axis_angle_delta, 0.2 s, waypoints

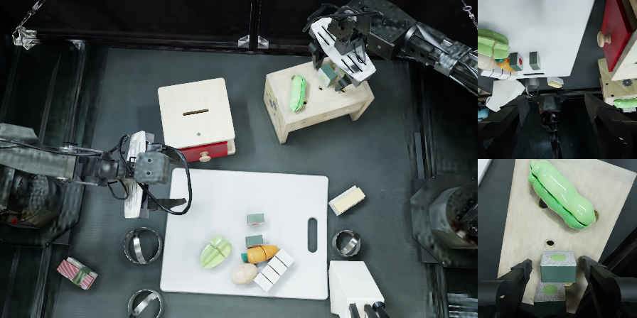R 282 -164 142, 1 -1 -100, 80 60 0, 61. L 25 128 165, 6 -75 -66, 100 2 7, 61. Camera -150 17 903, 29 0 -96, 5 -100 1

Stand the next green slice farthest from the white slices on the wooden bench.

right position: 0.3 0.2 1.2; rotation: 0.73 -0.69 0.04 0.3; gripper: 6.1
left position: 0.0 0.0 0.0
